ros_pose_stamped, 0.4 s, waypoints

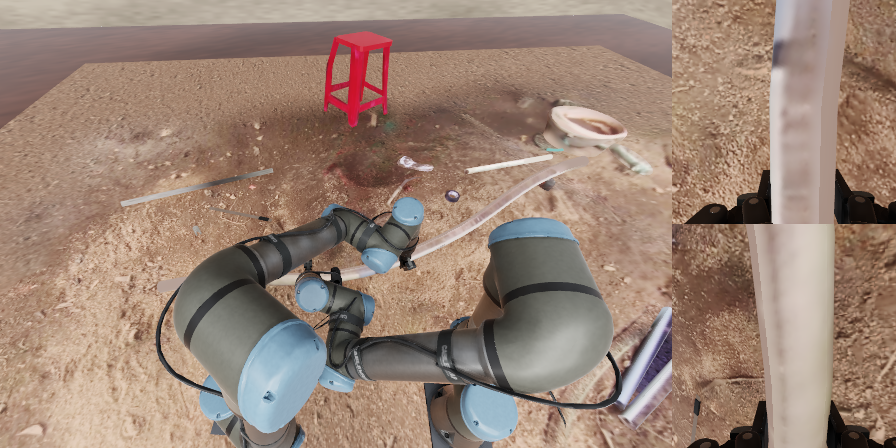R 347 156 174, 57 13 -81, -81 -12 -58, 40. L 413 -150 216, 18 -11 -98, 91 39 12, 43. Camera -97 43 994, 64 3 -76, 6 -100 1
right_pose: {position: {x: 0.3471, y: 0.1556, z: 0.1736}, orientation: {x: -0.724, y: 0.619, z: -0.182, w: 0.244}}
right_gripper: {position: 0.0397}
left_pose: {position: {x: 0.4129, y: -0.1497, z: 0.2160}, orientation: {x: 0.552, y: 0.827, z: 0.003, w: 0.104}}
left_gripper: {position: 0.0426}

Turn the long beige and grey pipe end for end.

right_pose: {position: {x: 0.3343, y: 0.1627, z: 0.0923}, orientation: {x: -0.694, y: 0.677, z: -0.110, w: 0.219}}
right_gripper: {position: 0.0001}
left_pose: {position: {x: 0.3736, y: -0.1495, z: 0.0986}, orientation: {x: 0.595, y: 0.804, z: -0.008, w: 0.016}}
left_gripper: {position: 0.0021}
